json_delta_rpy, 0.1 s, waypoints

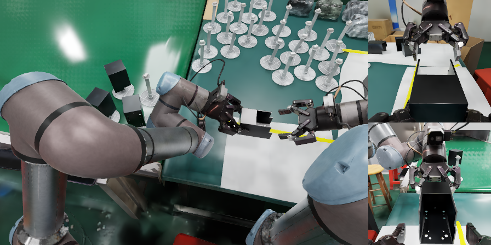R 443 -263 168, 15 85 -50, 98 -18 0, 87. L 465 -165 142, -16 -85 -50, -98 18 0, 63. Camera 9 8 880, 53 4 -85, 2 -100 -4

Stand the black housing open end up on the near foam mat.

{"right": {"position": {"x": 0.0, "y": -0.3, "z": 0.5}, "rotation": {"roll": -0.1, "pitch": -0.2, "yaw": 0.0}}, "left": {"position": {"x": -5.5, "y": -1.8, "z": -0.6}, "rotation": {"roll": -0.2, "pitch": 0.1, "yaw": 0.0}, "grip": 0.27}}
